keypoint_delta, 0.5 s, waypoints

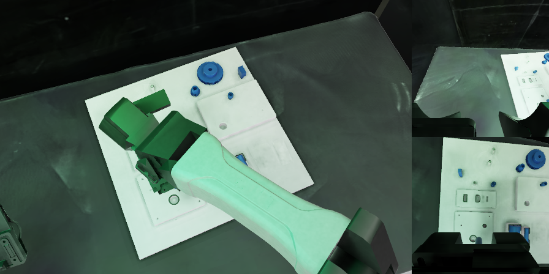R -60 667 218, -10 93 34, 90 -6 43, 13. L -306 544 93, -24 66 72, 95 0 32, 73. Camera 767, 0 91 42, 100 0 0

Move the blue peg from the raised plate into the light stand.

R493509490516499505494501493 L500500500500501500500501500
